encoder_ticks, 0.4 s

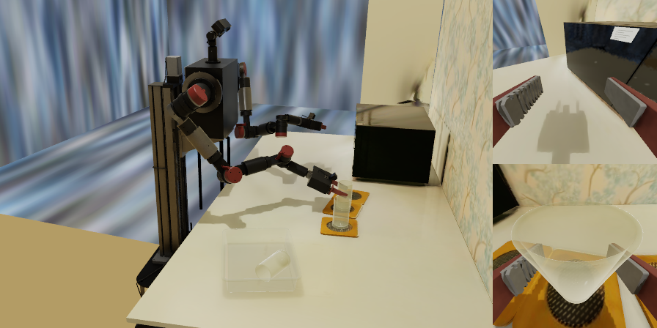R joints 127 -97 -130 -63 -33 48 59, 639 -111 87, 92 -1 -39, -1 -100 -1, 70. L joints -98 -110 142 -90 84 112 -73, 497 327 248, 54 78 -31, 82 -57 -1, 70. Torso joints 531. Base. Head 0 48. Camera 592 -2022 890, -18 92 -34, 98 19 0
3494,943,567,1336,1668,2593,2715,70,931,797,3665,1021,3005,3327,1213,70,531,0,0,2048,2048,2593

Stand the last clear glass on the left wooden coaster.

3480,950,568,1286,1678,2616,2688,70,931,797,3665,1021,3005,3327,1213,70,531,0,0,2048,2048,2593
